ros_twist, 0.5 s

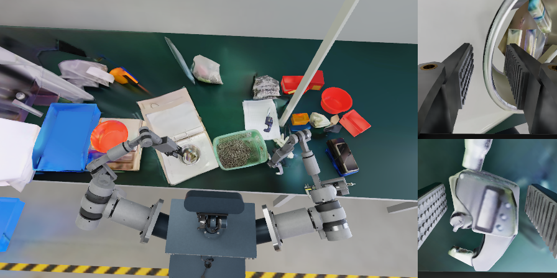R 394 -370 18, 1 1 -100, 58 -82 0, 63. L 392 202 69, 3 -41 -91, 8 -91 41, 27. Camera -131 14 1319, 45 1 -89, 5 -100 1

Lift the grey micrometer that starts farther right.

right_twist: {linear: {x: -0.001, y: 0.005, z: -0.003}, angular: {x: 0.02, y: 0.00, z: 0.01}}
right_gripper: {position: 0.012}
left_twist: {linear: {x: 0.000, y: 0.000, z: 0.000}, angular: {x: 0.00, y: 0.00, z: 0.00}}
left_gripper: {position: 0.029}
